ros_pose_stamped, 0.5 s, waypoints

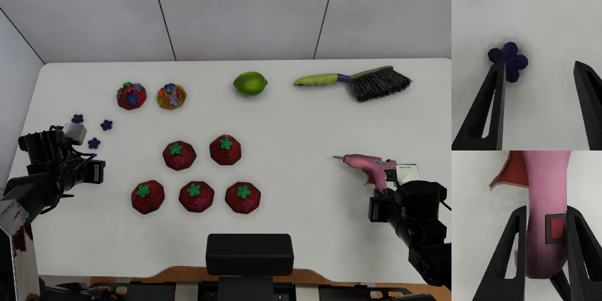R 246 -303 57, 71 2 -71, 4 -100 1, 23. L 315 361 64, 57 -6 -82, -12 -99 -1, 42. Camera -13 -1 846, 42 6 -91, 2 -100 -5
right_pose: {position: {x: 0.2460, y: -0.3032, z: 0.0568}, orientation: {x: -0.924, y: -0.020, z: -0.383, w: 0.004}}
right_gripper: {position: 0.0235}
left_pose: {position: {x: 0.3149, y: 0.3609, z: 0.0641}, orientation: {x: 0.952, y: -0.058, z: 0.300, w: 0.014}}
left_gripper: {position: 0.0417}

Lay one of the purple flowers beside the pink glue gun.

right_pose: {position: {x: 0.2458, y: -0.3030, z: 0.0568}, orientation: {x: -0.924, y: -0.019, z: -0.383, w: 0.004}}
right_gripper: {position: 0.0000}
left_pose: {position: {x: 0.3184, y: 0.3838, z: 0.0458}, orientation: {x: 0.953, y: -0.036, z: 0.302, w: 0.009}}
left_gripper: {position: 0.0431}
